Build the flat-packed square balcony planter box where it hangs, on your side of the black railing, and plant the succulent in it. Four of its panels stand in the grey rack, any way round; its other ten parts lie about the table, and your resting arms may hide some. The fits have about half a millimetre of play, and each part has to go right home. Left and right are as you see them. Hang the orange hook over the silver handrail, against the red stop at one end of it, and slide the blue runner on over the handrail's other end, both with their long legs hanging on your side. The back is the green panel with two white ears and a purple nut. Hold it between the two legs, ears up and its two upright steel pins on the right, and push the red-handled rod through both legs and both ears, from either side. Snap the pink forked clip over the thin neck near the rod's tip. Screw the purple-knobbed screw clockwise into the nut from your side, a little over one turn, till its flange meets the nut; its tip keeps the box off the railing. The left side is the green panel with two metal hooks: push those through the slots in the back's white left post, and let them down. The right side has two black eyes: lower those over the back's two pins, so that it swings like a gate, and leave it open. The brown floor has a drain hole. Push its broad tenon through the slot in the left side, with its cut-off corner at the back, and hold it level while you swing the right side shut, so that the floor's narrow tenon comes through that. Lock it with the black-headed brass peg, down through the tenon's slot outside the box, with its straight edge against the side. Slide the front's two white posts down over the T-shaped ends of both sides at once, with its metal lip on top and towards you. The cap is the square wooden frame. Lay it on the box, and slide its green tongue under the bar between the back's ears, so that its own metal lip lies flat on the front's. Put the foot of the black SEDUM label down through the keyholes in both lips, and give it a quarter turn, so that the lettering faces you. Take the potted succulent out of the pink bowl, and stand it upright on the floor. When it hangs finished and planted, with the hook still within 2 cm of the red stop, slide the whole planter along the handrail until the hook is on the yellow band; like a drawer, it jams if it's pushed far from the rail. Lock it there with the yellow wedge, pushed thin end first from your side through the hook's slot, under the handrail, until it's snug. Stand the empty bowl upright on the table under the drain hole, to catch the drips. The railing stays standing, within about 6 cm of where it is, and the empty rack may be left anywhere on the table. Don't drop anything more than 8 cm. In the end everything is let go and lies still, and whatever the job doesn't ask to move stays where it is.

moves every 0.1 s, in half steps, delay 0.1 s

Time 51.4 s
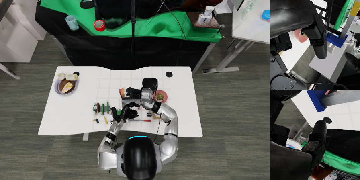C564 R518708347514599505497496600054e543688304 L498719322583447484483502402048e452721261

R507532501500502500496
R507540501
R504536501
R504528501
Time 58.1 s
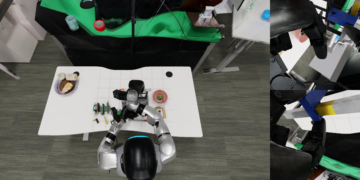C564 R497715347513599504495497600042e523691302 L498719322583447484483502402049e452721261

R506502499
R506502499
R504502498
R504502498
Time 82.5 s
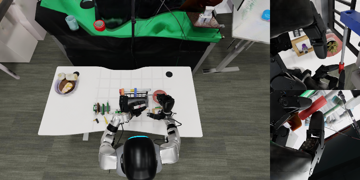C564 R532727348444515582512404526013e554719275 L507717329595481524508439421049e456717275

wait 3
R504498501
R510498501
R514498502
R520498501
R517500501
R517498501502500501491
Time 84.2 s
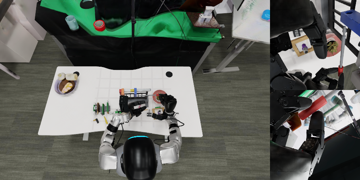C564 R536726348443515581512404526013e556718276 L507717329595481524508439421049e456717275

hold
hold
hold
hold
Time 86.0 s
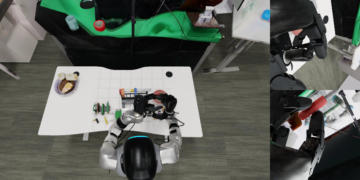C564 R536726348443515581512404526013e556717277 L529687324599485504501482402049e468707288

L494488529542478509500
L487492534542478509500
L482494537542478509500
L476498538541478513500
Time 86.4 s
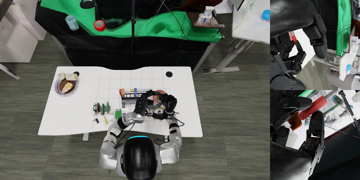C564 R536726348443515581512404526013e556717277 L527685329599489513513506401049e467706288

L475498536541478513500
L476500532542480515500
L476498529542480515500
L475500526541482516500
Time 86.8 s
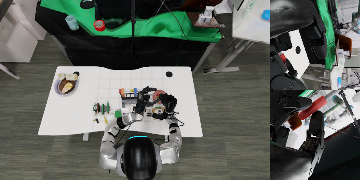C564 R536726348443515581512404526013e556717277 L523685334597493522523529407049e463706288

L475500524540482518500
L478500520540484521500
L477500518542484522500
L480498515542486522500
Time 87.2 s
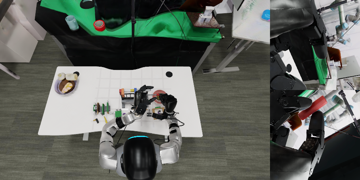C564 R536726348443515581512404526013e556717277 L519685337596498529526551418049e460705288

L480498512543486523500
L484496510542486525500
L482496509542486525500
L485496506542486525500
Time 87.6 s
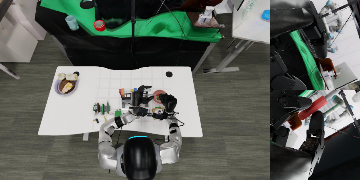C564 R536726348443515581512404526013e556717277 L516685338593504536523571434049e457704289

L485496506542488525500
L489496504541488526500
L489494504541488526500
L492494501541488526500
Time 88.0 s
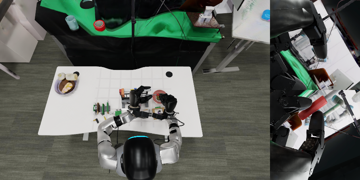C564 R536726348443515581512404526013e556717277 L515685337590509542514587452049e455702289

L492494501542488525500
L493494499542490525500
L493494499542490525500
L494492498542490525500
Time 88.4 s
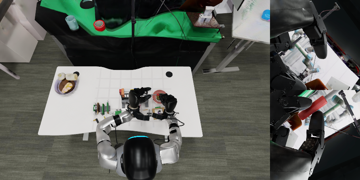C564 R536726348443515581512404526013e556717277 L514685336586512549502596473049e454700290

L495492496543490523500
L497490495545490524500e499496502
L497490495545490524500e500500500
L497488495545490522500
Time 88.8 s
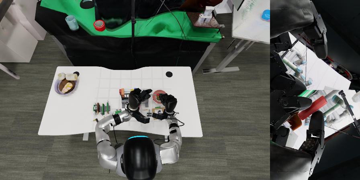C564 R536726348443515581512404526013e556717277 L515684333583512554489599496049e453699291

L498488496543490520500
L499488494544490519500
L501488493546490520500
L502488491547492519500
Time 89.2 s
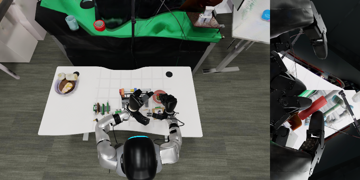C564 R536726348443515581512404526013e556717277 L517683330581508559477595519049e453698291

L501490490547492519500
L501490490546492517500e501502498
L501490490546492517500e501504498
L502488491547492516500
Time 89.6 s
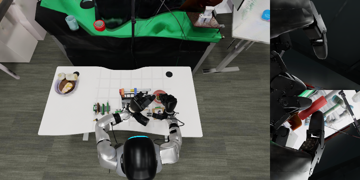C564 R536726348443515581512404526013e556717277 L518683326579501561467585542049e453697292

L502490491548492514500
L501494490548490514500
L501500490545490514500
L495508496544484516500
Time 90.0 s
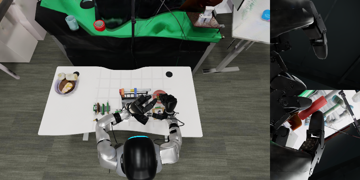C564 R536726348443515581512404526013e556717277 L520683322578492562459568560049e454697292

L491516505542478515500e499514492
L479534516531468516500e494526485
L470548530518460515500
L459554536505456512500
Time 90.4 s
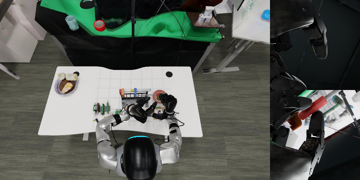C564 R536726348443515581512404526013e556717277 L519689321572487569446551567049e453700290

L457560539497456510500
L466542529496468507500
L465540526494470508500
L460550526488468508500
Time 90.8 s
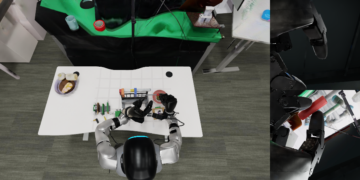C564 R536726348443515581512404526013e556717277 L514699325556492582430549552049e452704287

L465542523489474507500
L462544520489472507500
L455552520485468508500
L462544515488474505500
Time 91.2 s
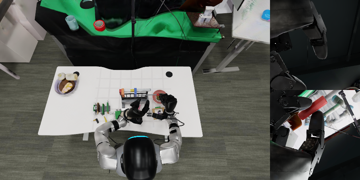C564 R536726348443515581512404526013e556717277 L509707328543502590422550537049e450707284

L463540513489476507500
L463542510489476507500
L462544508486476507500
L472528508492482506500
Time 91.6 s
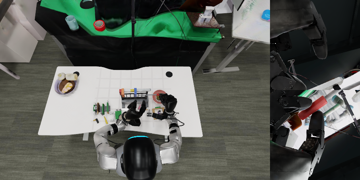C564 R536726348443515581512404526013e556717277 L504714329530511595416551521049e449710280

L476522506495486506500
L479520503496488505500
L477524502493488505500
L479520503496488505500
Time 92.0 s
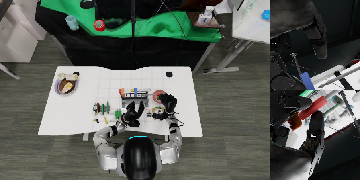C564 R536726348443515581512404526013e556717277 L501719330523517596414550512049e449711279

L482516503496490505500
L485514503497492503500
L486514501497492503500
L483514502497492503500
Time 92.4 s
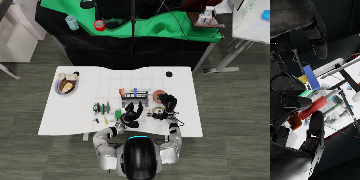C564 R536726348443515581512404526013e556717277 L499721330518520596413550506049e448712277

L485512503499492504500
L490508502499496504500
L492506504
L493504502
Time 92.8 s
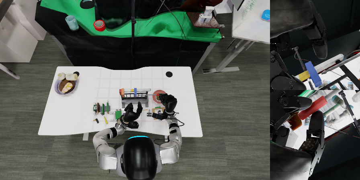C564 R536726348443515581512404526013e556717277 L498723330516522596413549503049e448712277

L495502503
L495502503
L495502503
L496500502
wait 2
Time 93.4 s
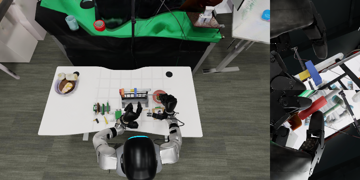C564 R536726348443515581512404526013e556717277 L497723330515522596412548503049e448712277

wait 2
R498500499
R498502499501502498491
R496502499500504497491
R494502498
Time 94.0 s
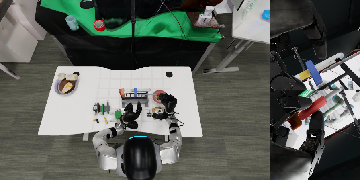C564 R537726348444515582512404525013e556717276 L497723330515522596412548502049e448712277

R494502498
hold
hold
hold
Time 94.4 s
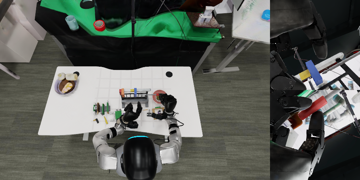C564 R536726348445515582511404525013e555718276 L497723330515522596412548502050e448712277

hold
hold
hold
R499500502500502497491
R497500500499500494491
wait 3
